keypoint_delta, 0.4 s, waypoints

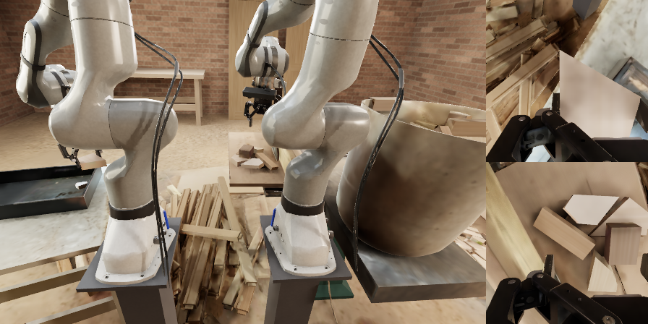R 89 350 982, -1 100 -2, -94 0 35, 87. L -563 450 810, 23 96 -18, -58 -1 -81, 72. Camera 599, 2 46 89, 100 -4 0

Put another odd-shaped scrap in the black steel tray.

R443566547507500503498500506 L396553472523500533477499469
